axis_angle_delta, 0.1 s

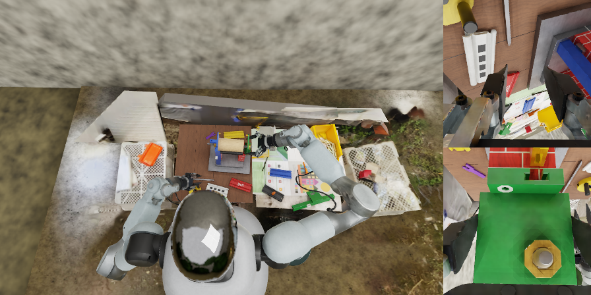R 462 -152 210, 4 75 -66, -100 6 1, 82. L 299 93 112, 29 -55 -78, 92 -6 39, 34. Camera 63 -34 1337, 33 1 -94, 3 -100 0

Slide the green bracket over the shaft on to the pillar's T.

right position: 0.1 1.2 0.1; rotation: 0.98 0.14 0.16 0.6; gripper: 6.8
left gripper: 3.5
